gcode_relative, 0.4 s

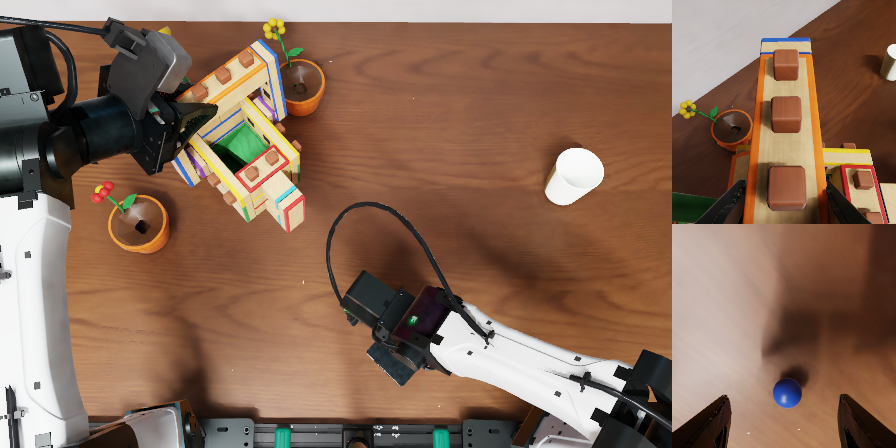R 135 -65 46, 2 2 -100, 72 -70 0, 50. L 361 185 362, 57 -65 -51, -75 -66 1, 31. Camera 24 31 901, 34 0 -94, 0 -100 0

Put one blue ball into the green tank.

T1 G91 G1 X0.0 Y-0.5 Z-12.5 A-0.2 B0.2 C0.1 S49.5
T2 G91 G1 X0.0 Y0.0 Z0.0 A0.0 B0.0 C0.0 S0.0
